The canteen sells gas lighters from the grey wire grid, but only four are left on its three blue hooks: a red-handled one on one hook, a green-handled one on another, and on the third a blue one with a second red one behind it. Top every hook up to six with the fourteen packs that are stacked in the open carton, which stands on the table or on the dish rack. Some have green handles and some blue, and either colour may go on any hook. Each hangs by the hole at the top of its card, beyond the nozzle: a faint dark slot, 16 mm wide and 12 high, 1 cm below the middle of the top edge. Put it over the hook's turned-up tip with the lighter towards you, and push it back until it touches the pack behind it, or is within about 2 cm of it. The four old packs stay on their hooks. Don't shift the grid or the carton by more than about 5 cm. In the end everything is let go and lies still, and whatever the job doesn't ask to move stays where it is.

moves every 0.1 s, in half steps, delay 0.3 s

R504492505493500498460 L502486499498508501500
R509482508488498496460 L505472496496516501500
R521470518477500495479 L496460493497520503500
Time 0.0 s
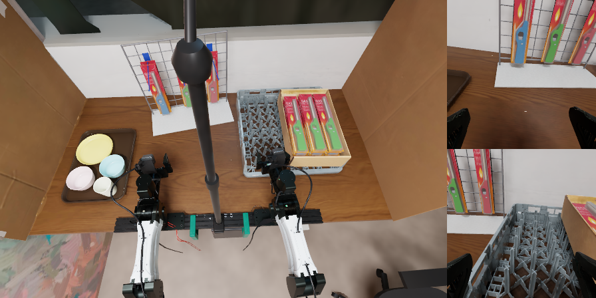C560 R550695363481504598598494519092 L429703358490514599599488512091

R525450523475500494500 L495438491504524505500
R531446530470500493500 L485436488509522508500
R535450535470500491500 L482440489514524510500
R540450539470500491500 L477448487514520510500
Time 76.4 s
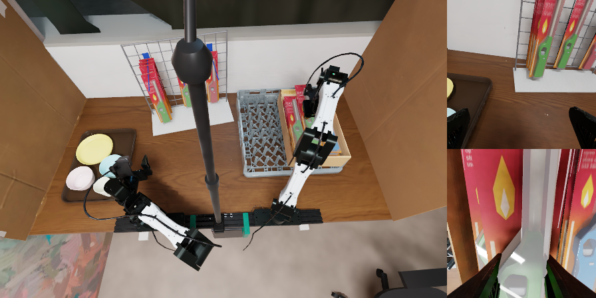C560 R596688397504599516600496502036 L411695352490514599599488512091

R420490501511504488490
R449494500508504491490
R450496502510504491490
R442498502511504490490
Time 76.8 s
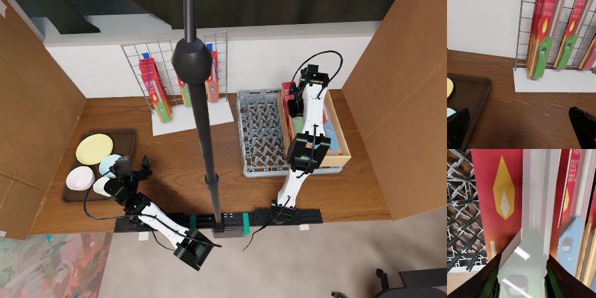C560 R581686397509597521599490504036 L411695352490514599599488512091

R425498502511502488490
R446496501510502491490
R450498502512502492490
R444502502513502489490
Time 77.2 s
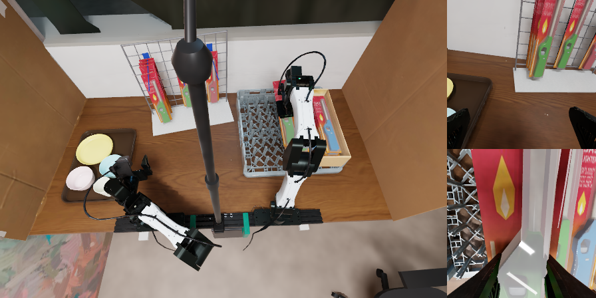C560 R570686398512596525599486505036 L411695352490514599599488512091

R427502501513500489490
R446500501510502492490
R450502502512502492490
R444504502516502491490
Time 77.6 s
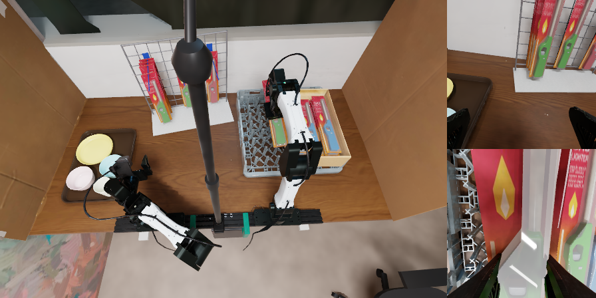C560 R559686398515594531598482507036 L411695352490514599599488512091

R424504500520498489490
R448502501514500491490
R451502499514502491490
R446502501518500492490
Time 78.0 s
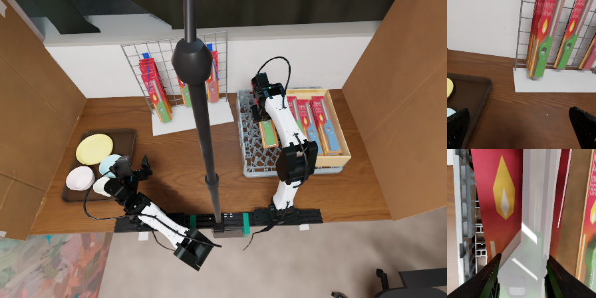C560 R547687398517591537597478509036 L411695352490514599599488512091

R429506501522498491490
R449502500516498492490
R456510500514500491490
R449518504515500489490
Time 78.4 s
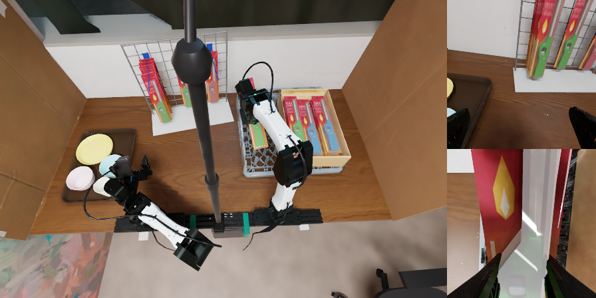C560 R535689397518588544596474511036 L411695352490514599599488512091

R434530503515496487490
R451528506511498488490
R453540505510498486490
R447544505513496487490
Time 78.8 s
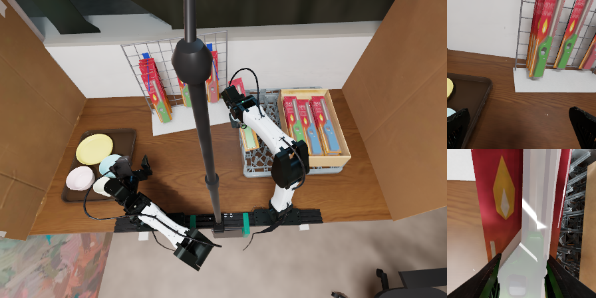C560 R525690397518583552595471513036 L411695352490514599599488512091

R429548501516492486490
R449540500510494486490
R452540501512494485490
R446538503519492487490
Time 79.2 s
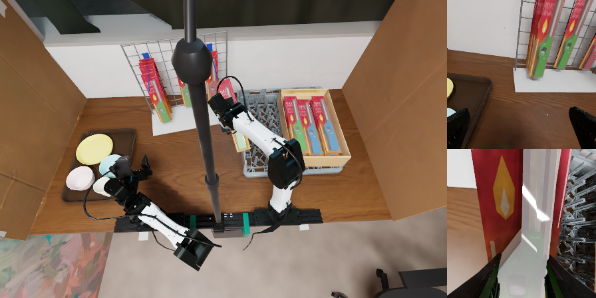C560 R514693397517579559593468515036 L411695352490514599599488512091

R430544498522486484490
R454540494513490483490
R456542496515490482490
R448542501520488485490
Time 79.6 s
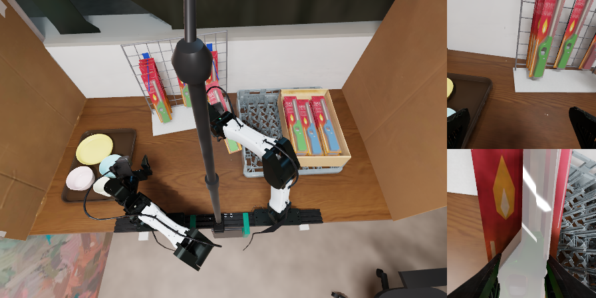C560 R503697396514572568592465518036 L411695352490514599599488512091

R435548494522482484490
R431556489523480482490
R433554489526482483490
R448548490522484482490
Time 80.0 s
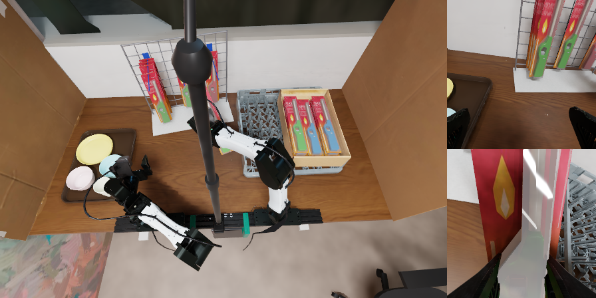C560 R492701396508564576591463521036 L411695352490514599599488512091

R446546490525484485490
R441542492528484491490
R461540490518488485490
R462540487518490485490
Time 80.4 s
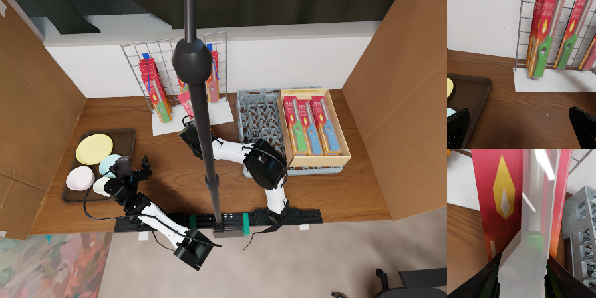C560 R479706394498552586589462525036 L411695352490514599599488512091

R452528495526490496490
R440518497531488504490
R441522492528488501490
R440516497527490506490
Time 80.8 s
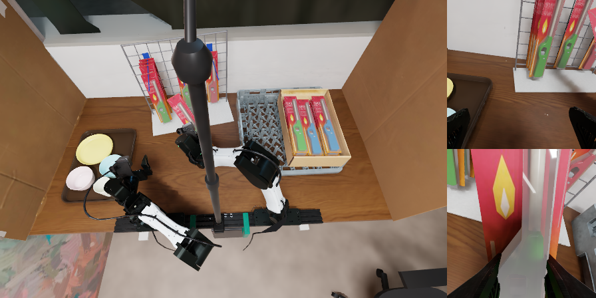C560 R469707394489537592589463526036 L411695352490514599599488512091

R437508500528490510490
R429512501527490512490
R418512500527490516490
R406504504524494522490
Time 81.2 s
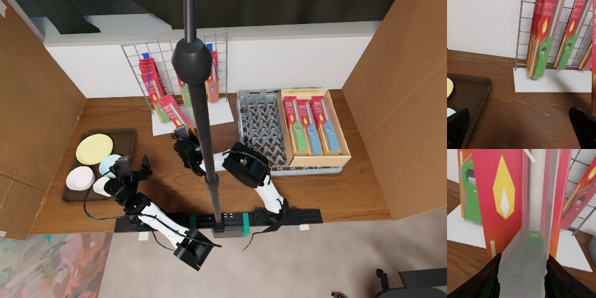C560 R458705394478516596592472526036 L411695352490514599599488512091

R405500506518498523490
R426500506512500517490
R442496509508504516490
R449494511503506516490
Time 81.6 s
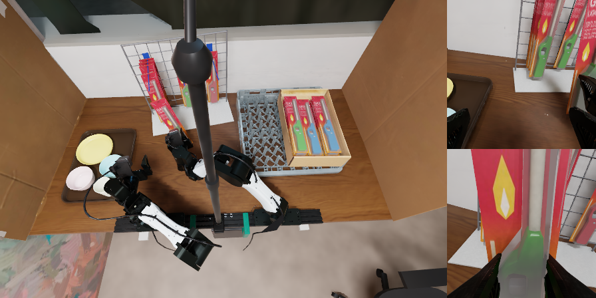C560 R446705395474498596595482526036 L411695352490514599599488512091

R451494512501506516490
R464504506500504513490
R470488506501504515490
R472470509501506515490
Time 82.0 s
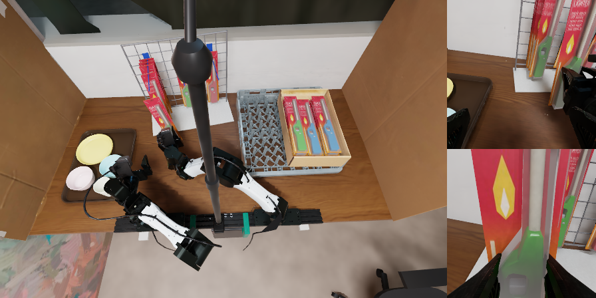C560 R437703397475492597597490524036 L411695352490514599599488512091

R477472506500504513490
R483486499501502510490
R489506497
R488506496
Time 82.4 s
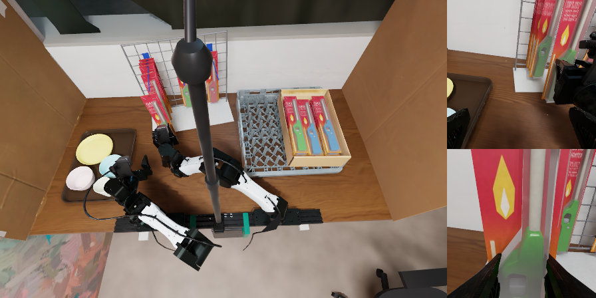C560 R433698398478490597598495521036 L411695352490514599599488512091

R486508496
R486508496
R488508496
R493508498
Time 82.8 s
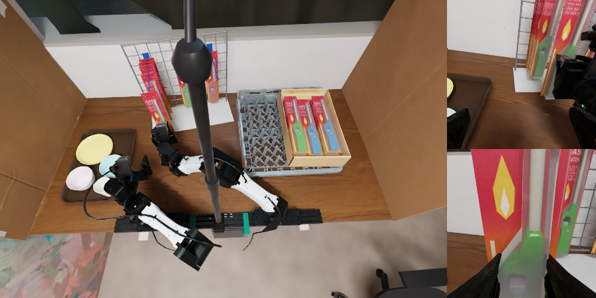C560 R433697399479490597598497520036 L411695352490514599599488512091

R498504501
hold
hold
hold
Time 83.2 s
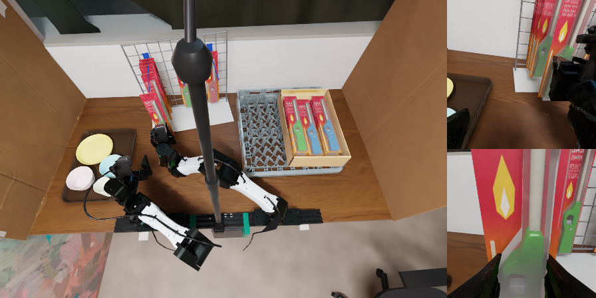C560 R431698398479490597598498521036 L411695352490514599599488512091

hold
hold
hold
R499500509
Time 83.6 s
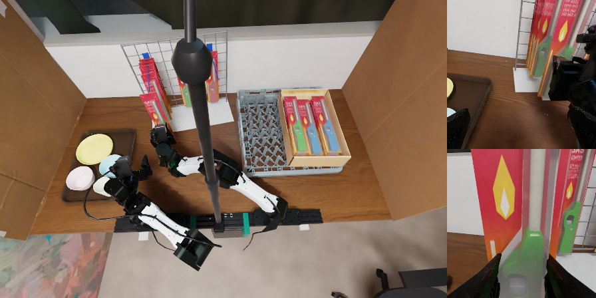C560 R431698398479489597598498521036 L411695352490514599599488512091

R498498513
R499496517
R501498515
R502500518
R503502522
R504504526
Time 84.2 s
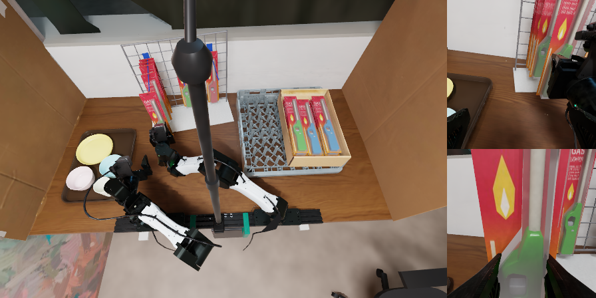C560 R430697399479489597598499521036 L411695352490514599599488512091

R504504520
R502502512
R498502507
R498502507
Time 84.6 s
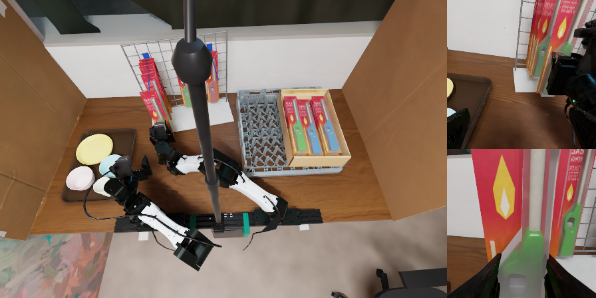C560 R430697401480489597598499520036 L411695352490514599599488512091

R498502507
R498502507
R500502506
R500500506
hold
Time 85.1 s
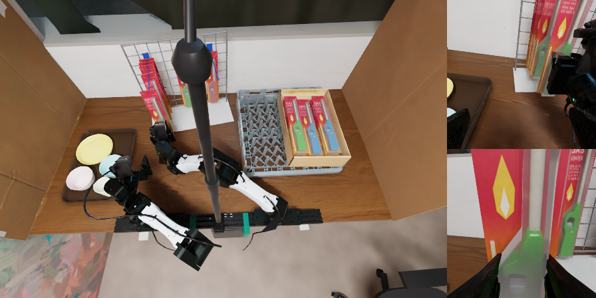C560 R430697401480489597598499520036 L411695352490514599599488512091

hold
hold
hold
R498500513
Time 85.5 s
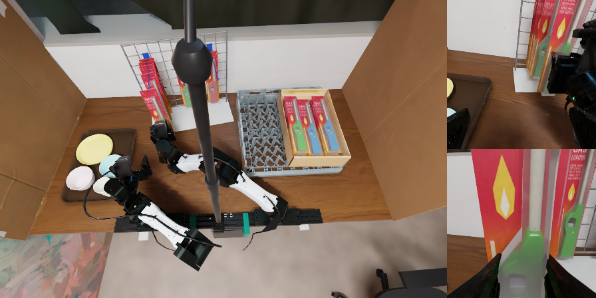C560 R430697402479489597598498521036 L411695352490514599599488512091

R494500527501498502490
R493504542
R492510551
R497512566
R502514571500502494490
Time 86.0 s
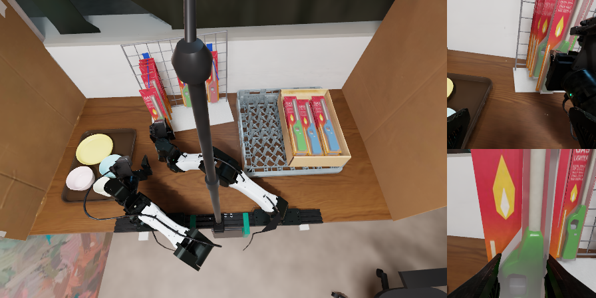C560 R429696404478489597598500522036 L411695352490514599599488512091

R509514558500502494490
R511516551498504494490
R512518549497506492490
R513518551497506492490
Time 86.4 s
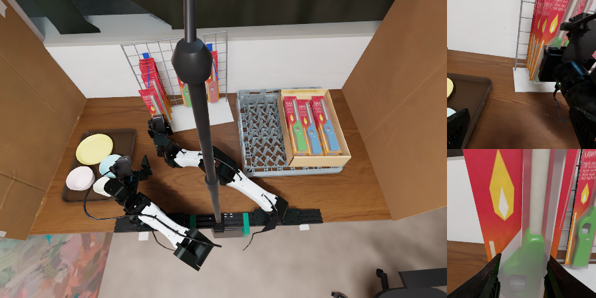C560 R426696410477488596597502524036 L411695352490514599599488512091

R513520546497504492490
R516518541498504494490
R506506525
R496498514
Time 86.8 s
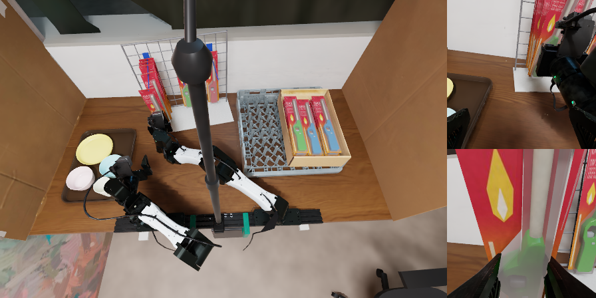C560 R425697416477489597597501523036 L411695352490514599599488512091

R496496512502502499490
R495498510
R498502507
R501504504
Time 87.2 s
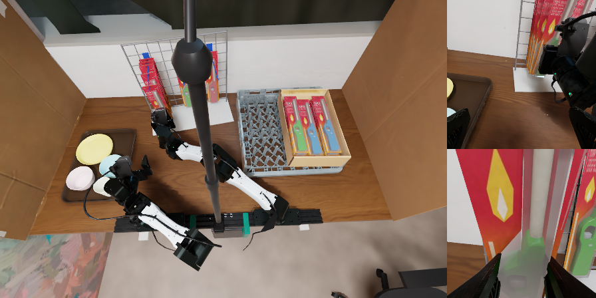C560 R427699421479490597598499521036 L411695352490514599599488512091

R503502503
hold
hold
R508464497501500502490
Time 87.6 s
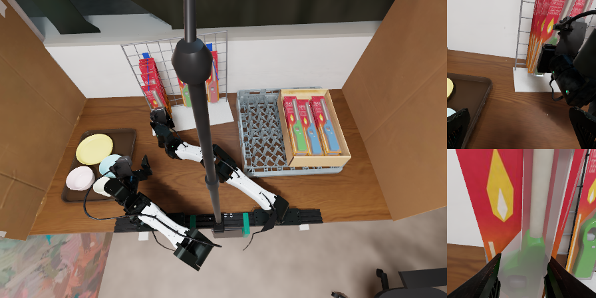C560 R426699422479489597598500521036 L411695352490514599599488512091

R514426491501498508490
R513428489496498508490
R511424490495496510490
R509430489493496511490
R507436489493496511490
R507434489493496511490
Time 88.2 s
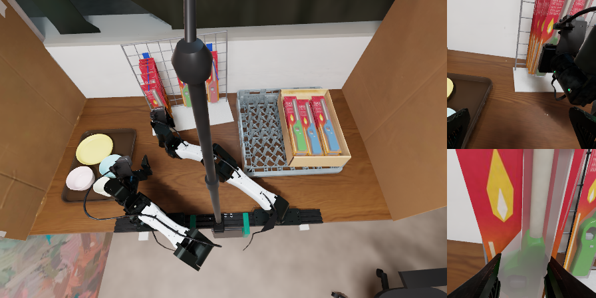C560 R427698422479493597598498521036 L411695352490514599599488512091

R507434489494494513490
R507414489497494516490
R508396493498496520490
R508398493497496518490
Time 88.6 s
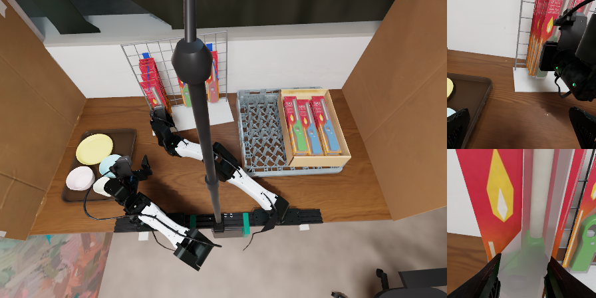C560 R426698422477500597597497523036 L411695352490514599599488512091

R509398495498496520490
R508398493498498520490
R508398493497498518490
R508398493500498519490
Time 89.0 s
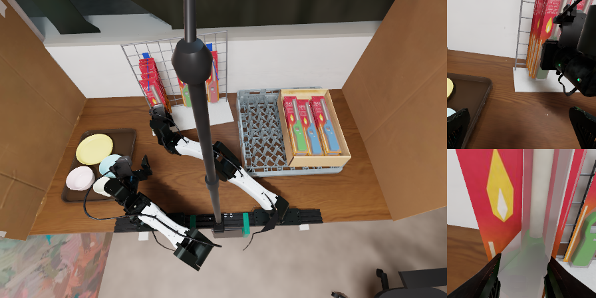C560 R426699421475507596597497526036 L411695352490514599599488512091

R509398495502498518490
R509404495504500518490
R509410497505500515490
R508430497504502513490
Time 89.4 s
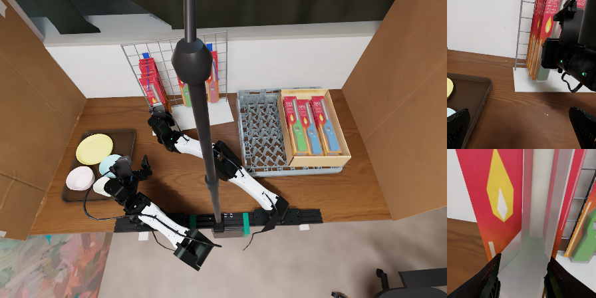C560 R426699421473514595596497527036 L411695352490514599599488512091

R508446497503502509490
R506456500503502509490
R506466500503502508490
R504474501502502506490
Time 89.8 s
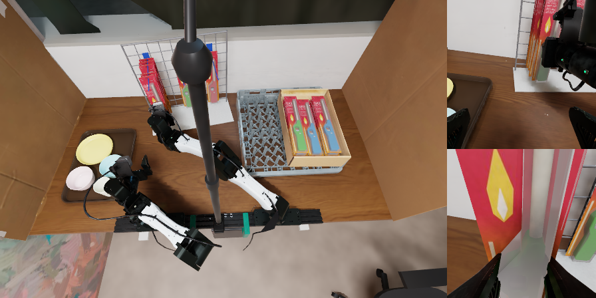C560 R426699421472515595596498528036 L411695352490514599599488512091

R504480499502502506490
R502486499
R502492499501502504490
R502498499
R502504499499502503490
R500506500
R502504499
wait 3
R499502504500500500490
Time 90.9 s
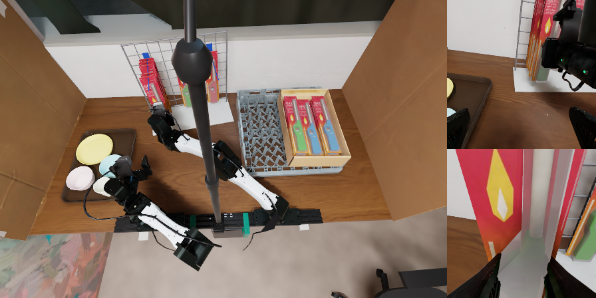C560 R426699421473516595596498528036 L411695352490514599599488512091

R494504508501496497490
R494502515501494497490
R495502516501494496490
R496500518501494496490
R496496518501494497490
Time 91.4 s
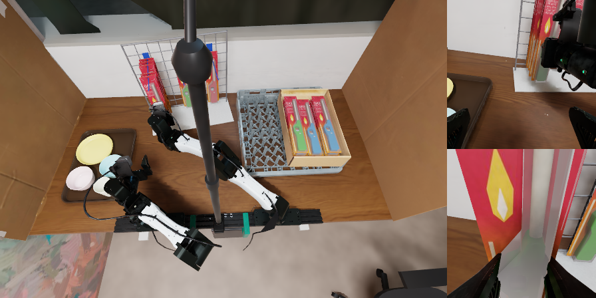C560 R425700422472516595596499529036 L411695352490514599599488512091

R496498518501492497490
R496498518501492497490
R496498512503494497490
R497498509503496497490
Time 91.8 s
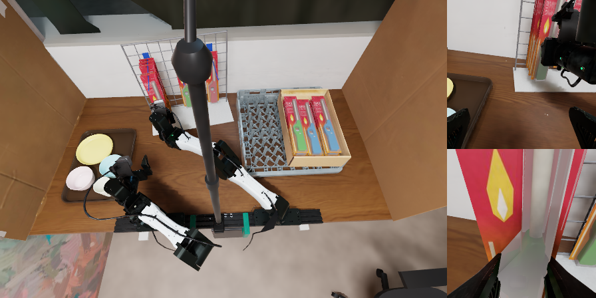C560 R425700425470516594595499531036 L411695352490514599599488512091

R496498508
R497498509
R499498511
R503496508501498497490
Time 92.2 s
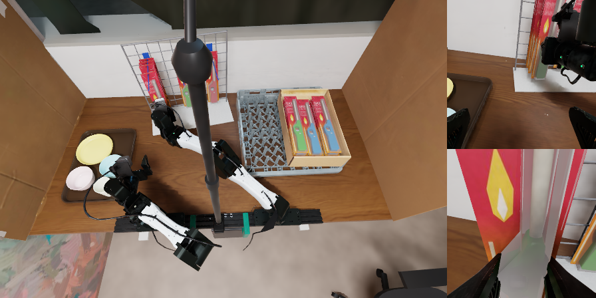C560 R425700428468516593595499532036 L411695352490514599599488512091

R501496504500498500490
R501496502
R501496502
R501496502
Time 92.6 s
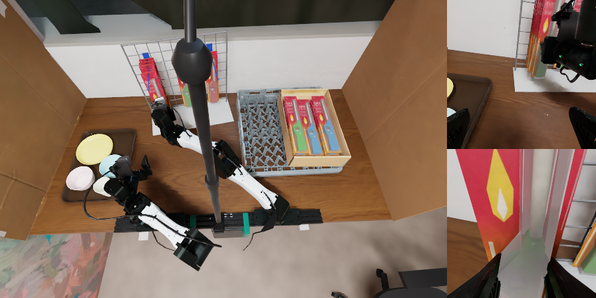C560 R425700429467515593594499533036 L411695352490514599599488512091

R503494501
R503494501
R503494501
R502494499
R503494501
R502494499
R502494499
R502496499
R502496499
R502496499
R502496499
hold
R502496499
R500496500
R499492498
R499494498
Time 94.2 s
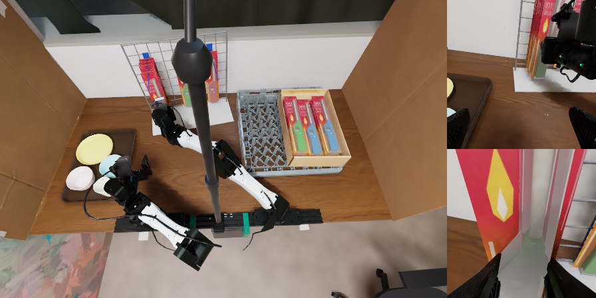C560 R425701429467516593594499534036 L411695352490514599599488512091

R499494498
R499494498
R499494498
R499494498
R499494498
R499494498
R503446495503500508490
R505398490505498515490
R506392487503496514490
R504394488501496516490
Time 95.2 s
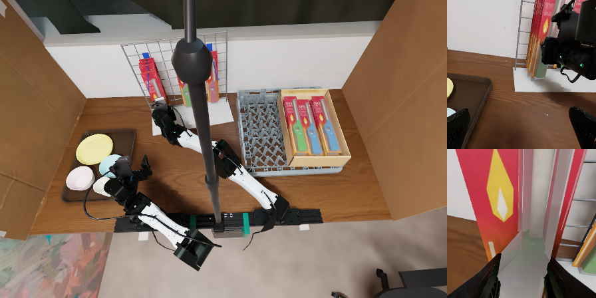C560 R425701429467516593594499534036 L411695352490514599599488512091

R505394490499494517490
R506394492499494517490
R505406496501496516490
R504416501503498516490
